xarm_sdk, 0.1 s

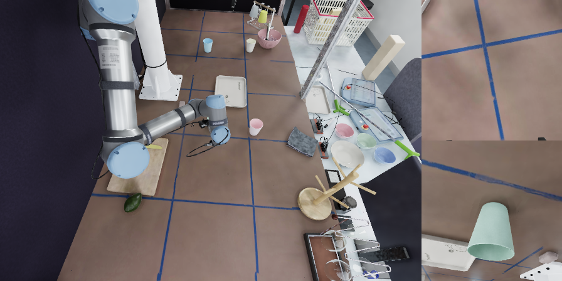R 366 -386 145, -16 79 -60, -96 -25 -8, 88. L 487 799 207, -7 1 -100, -18 -98 1, 88. Camera 380 -1115 1004, -1 56 -83, 100 5 2
right.set_servo_cartesian([365.6, -386.0, 144.7, -172.6, 53.0, -69.4])
right.set_gripper_position(850)
left.set_servo_cartesian([487.1, 799.2, 206.8, 179.7, 4.0, -10.5])
left.set_gripper_position(850)

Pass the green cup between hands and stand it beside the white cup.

right.set_servo_cartesian([366.7, -374.2, 118.0, -179.2, 47.0, -86.4])
